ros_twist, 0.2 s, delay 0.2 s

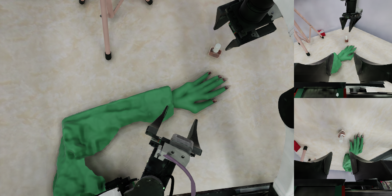R 446 -243 128, 1 0 -100, -96 -29 -1, 60. L 240 -87 149, 85 -52 5, -52 -85 -2, 71. Camera 147 9 767, 24 -4 -97, -12 -99 1

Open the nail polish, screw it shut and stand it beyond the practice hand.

right_twist: {linear: {x: 0.000, y: 0.000, z: 0.002}, angular: {x: 0.00, y: 0.00, z: 0.00}}
right_gripper: {position: 0.061}
left_twist: {linear: {x: 0.000, y: 0.000, z: 0.000}, angular: {x: 0.00, y: 0.00, z: 0.00}}
left_gripper: {position: 0.072}
